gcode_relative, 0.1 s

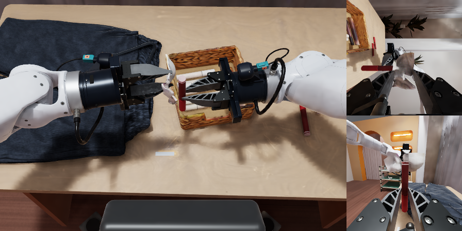R 406 -16 217, -13 99 1, 99 13 0, 13. L 398 22 273, 14 -99 -1, 1 -1 100, 38. Camera 8 3 851, 48 1 -88, 0 -100 -1

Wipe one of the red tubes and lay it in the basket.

T1 G91 G1 X-0.3 Y0.1 Z-0.4 A0.0 B0.0 C0.0 S0.0
T2 G91 G1 X-0.2 Y-0.3 Z0.2 A1.6 B0.0 C0.0 S0.0
